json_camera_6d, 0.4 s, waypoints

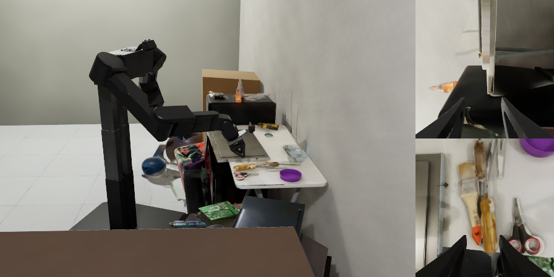R 152 67 1819, 45 79 42, 13 40 -91, 41. L -67 -47 2335, 100 0 0, 0 94 34, 43. Camera 884, 0 -94 -34
{"right": {"position": [0.152, 0.067, 1.819], "rotation": [0.884, -0.463, -0.073, 0.135, 0.401, -0.906], "gripper": 0.041}, "left": {"position": [-0.067, -0.047, 2.335], "rotation": [-0.001, 0.342, -0.940, 0.004, 0.940, 0.342], "gripper": 0.043}}

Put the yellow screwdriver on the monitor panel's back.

{"right": {"position": [0.164, 0.069, 1.814], "rotation": [0.891, -0.454, -0.005, 0.164, 0.333, -0.928], "gripper": 0.040}, "left": {"position": [-0.067, -0.047, 2.334], "rotation": [0.000, 0.343, -0.939, 0.003, 0.939, 0.343], "gripper": 0.045}}
